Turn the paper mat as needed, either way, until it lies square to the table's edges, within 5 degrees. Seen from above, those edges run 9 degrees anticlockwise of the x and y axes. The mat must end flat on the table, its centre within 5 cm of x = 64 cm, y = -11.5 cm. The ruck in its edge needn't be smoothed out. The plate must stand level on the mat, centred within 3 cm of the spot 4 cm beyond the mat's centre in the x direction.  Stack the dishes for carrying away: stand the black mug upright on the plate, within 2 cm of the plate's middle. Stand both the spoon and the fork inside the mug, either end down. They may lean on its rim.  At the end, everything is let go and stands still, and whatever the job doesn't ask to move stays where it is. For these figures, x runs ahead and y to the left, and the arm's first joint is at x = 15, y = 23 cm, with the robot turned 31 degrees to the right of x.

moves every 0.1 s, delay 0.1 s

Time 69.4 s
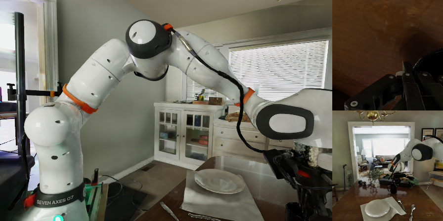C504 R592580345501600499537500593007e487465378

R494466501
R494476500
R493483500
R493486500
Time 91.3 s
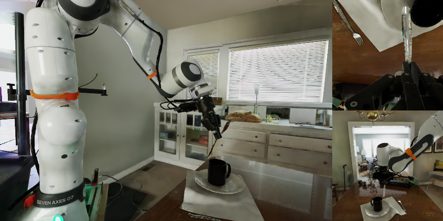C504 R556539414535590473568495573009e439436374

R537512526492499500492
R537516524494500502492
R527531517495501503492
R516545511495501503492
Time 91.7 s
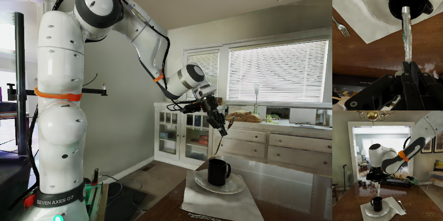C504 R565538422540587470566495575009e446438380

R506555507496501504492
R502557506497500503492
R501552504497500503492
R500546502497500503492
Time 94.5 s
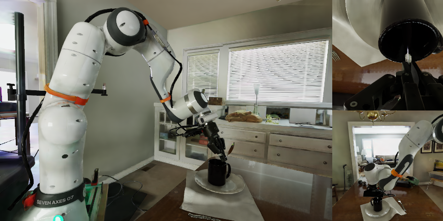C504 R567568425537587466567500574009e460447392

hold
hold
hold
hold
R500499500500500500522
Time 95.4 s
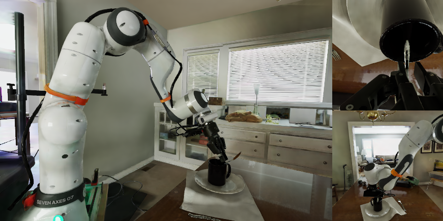C504 R567567425537587466567501574026e460446392

R488476510
R481471502505498504500
R474470492509495509500
R473483473513494514491
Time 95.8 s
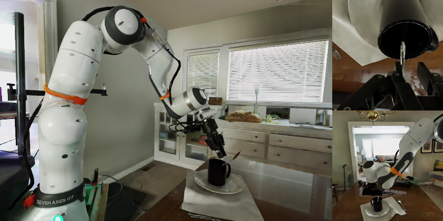C504 R565563428534588468567501574030e458445390

R473495459515493516491
R479501466512494511492
R481508466512494511500
R480513467513493512500
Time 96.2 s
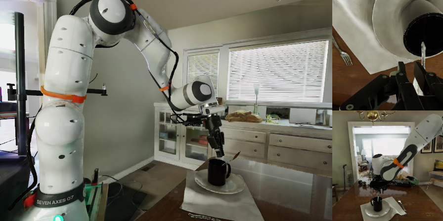C504 R560561418520596480563503578021e454441383

R484511477510494509500
R487512471511494510500
R486513467512494512500
R488510474509496509500
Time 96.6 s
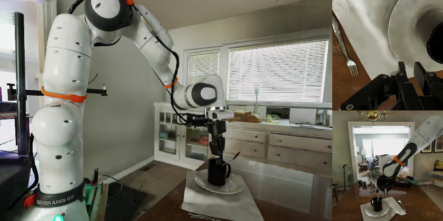C504 R556565410508599492557502582021e454441379

R489512467509496512500
R487515465510495514500
R490513473508496512500
R494516468508496513500
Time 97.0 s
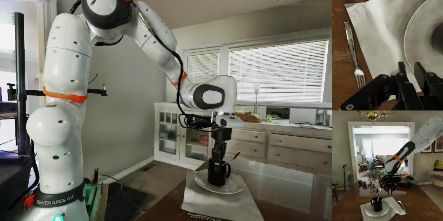C504 R552567402496600502553500585021e455441377

R495519466508495515500
R498516474506496512500
R499520469507496514500
R497522466508495516500
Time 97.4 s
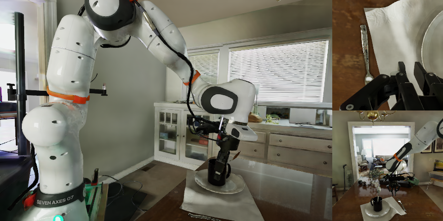C504 R548572393480597512548499588021e461443375

R499518472506497513500
R501520469505497513500
R500520471505497514500
R500520472504496514500
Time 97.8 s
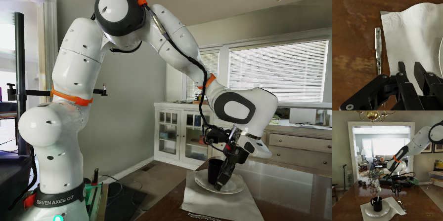C504 R546576385465592518543499590021e469448373

R502521474503497512500
R503520478502498509500
R503518482501499507500
R502515484500500506500
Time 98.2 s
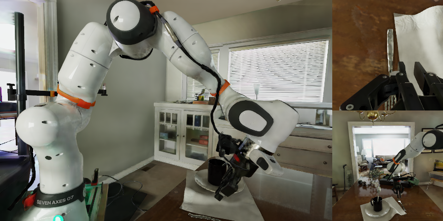C504 R545581380455587521539498592021e476453372

R502512485500500505500
R502511486499501505500
R502510486499501504500
R501510486499501504500
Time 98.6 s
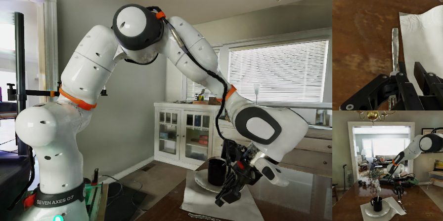C504 R545584377450584522538498593021e481457371

R501509487499501504500
R501508488498501503500
R502506490498501502500
R502504491
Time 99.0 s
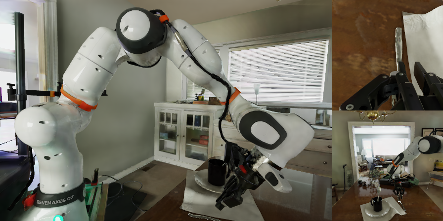C504 R544586376447582523537498593021e483459370

R502503492497502501500
R501503492497502501500
R501503492497502501500
R501503492497502501500
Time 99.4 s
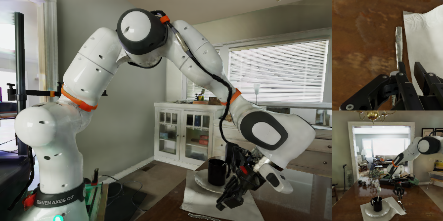C504 R545586375447582523537498593021e484460370

R500503494
R500502497
hold
hold
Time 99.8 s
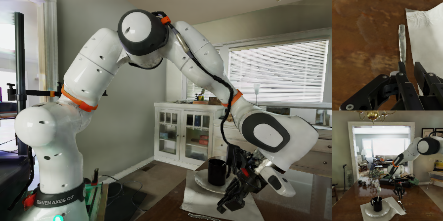C504 R545587373447582523538499593021e484461370

hold
hold
hold
hold
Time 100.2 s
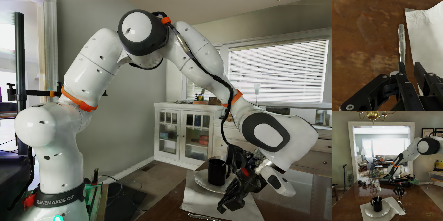C504 R545587374447582522539500592021e484461370

hold
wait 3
R500512499
R500524499
R500530499
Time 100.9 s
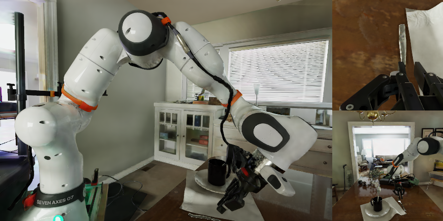C504 R545587374446582521538501592021e484461370

R502533499
R503528500
R505522501
R506513502502499497500
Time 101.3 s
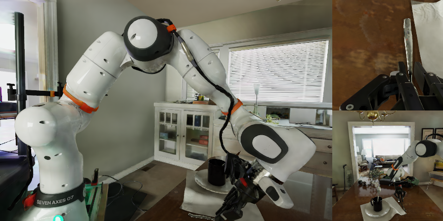C504 R543595373445581520538503592021e487464371

R506508503502499497500
R506506503502499497500
R505505503503499498500
R505505503503499498500
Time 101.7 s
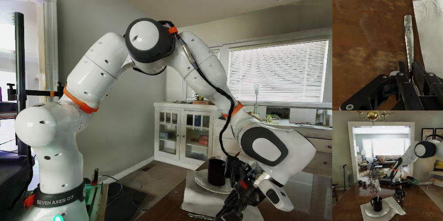C504 R544597372445581520538503592021e488465371

R505505503503499498500
R504505503502500498479
R503504503502500498479
R502503502502501499482
R501501501502501499490
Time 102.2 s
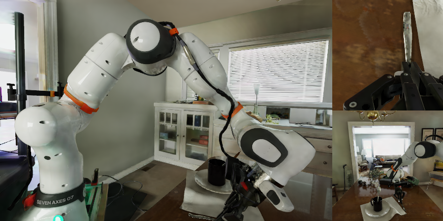C504 R545598373446582520537502593010e489466371

R500501501501501500490
R500501500500500500490
hold
hold
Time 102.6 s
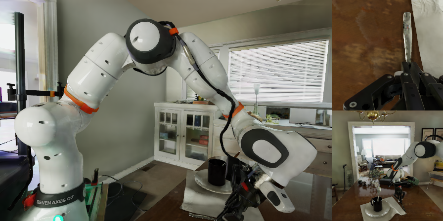C504 R545598373447582522538500592010e489466370

R500495500
R499488500
R499478500
R499467500
R498458499
R495451499
R493460498
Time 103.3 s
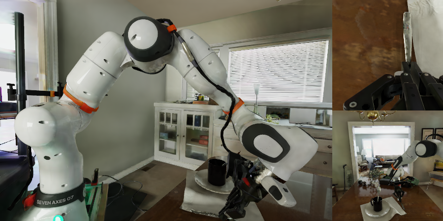C504 R547593374448582522538499593010e487464370

R492470496
R490481495498501502490
R489487494497501503490
R488489494497501503490
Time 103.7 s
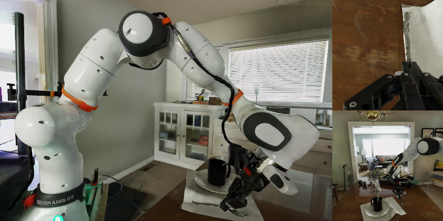C504 R548587375449583523537497593010e485461370

R489489495497501503490
R490490496498501502490
R493491497
R495494499
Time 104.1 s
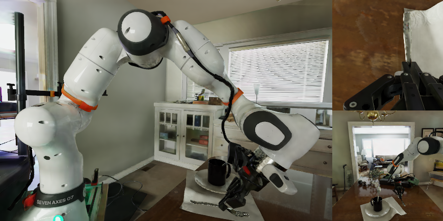C504 R546585374447582523538499592010e484460370

R498497500
hold
hold
R501503500
